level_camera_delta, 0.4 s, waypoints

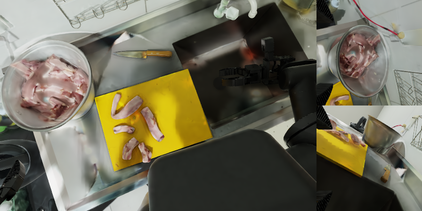R 245 724 228, -96 26 -5, 19 79 58, 105. L -411 491 -62, -1 60 80, 100 2 0, 105. Camera 780, 0 99 15, 100 0 0

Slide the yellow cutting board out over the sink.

R487530450443486517500
